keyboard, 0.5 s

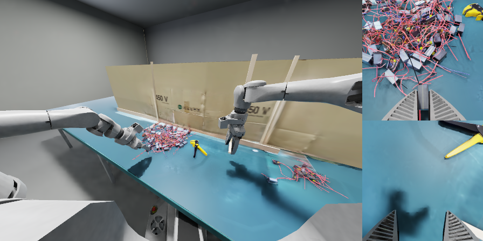R 300 434 487, 0 100 0, 0 0 100, 75. L -234 487 542, 34 82 46, 80 0 -59, 17. Base. Camera 573, 0 45 89, 100 0 0

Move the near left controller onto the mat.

L> d137 r3 s18 i1 q5 x17
